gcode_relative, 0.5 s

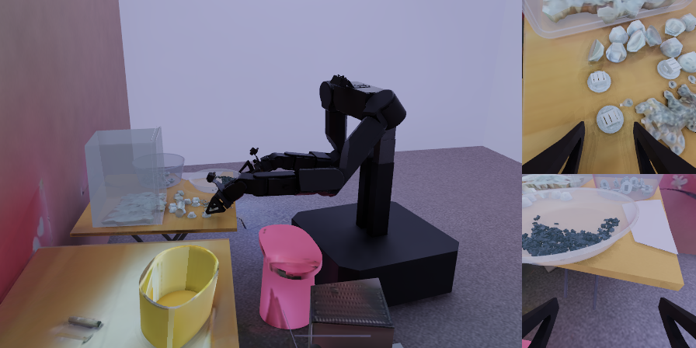R 439 -231 1, 93 -2 -37, -2 -100 0, 99. L 686 139 34, 63 -41 -66, -53 -85 2, 49. Camera 1066 1754 772, -32 -88 -34, -94 34 0

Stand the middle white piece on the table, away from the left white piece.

T1 G91 G1 X0.0 Y0.0 Z0.0 A0.0 B0.0 C0.0 S99.2
T2 G91 G1 X0.3 Y-0.4 Z0.1 A0.0 B0.0 C0.0 S49.7
